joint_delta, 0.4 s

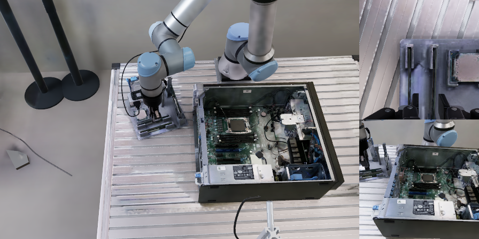R joints 21 -81 125 -134 -90 -176, 289 -376 70, 1 -3 -100, -96 -29 0, 26. Camera 1026 -316 1158, -55 3 -83, 6 100 0

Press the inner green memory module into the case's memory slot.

R493499489525500493501
